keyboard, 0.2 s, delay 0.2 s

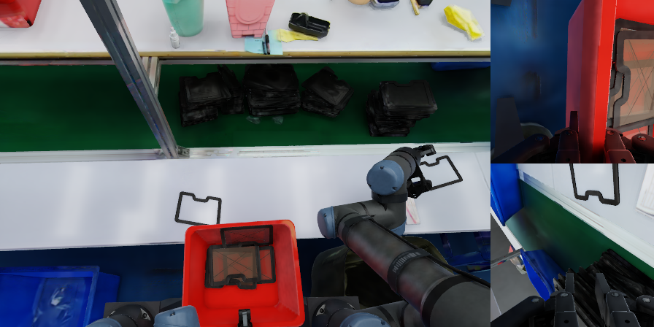R 569 748 364, 71 51 49, -59 81 0, 22. L 29 791 -96, -3 91 42, -7 -42 90, 15. Camera 941, 4 92 38, 100 -4 0

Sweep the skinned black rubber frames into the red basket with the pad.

R> x1 L> d30 f6 w45 q1 x15
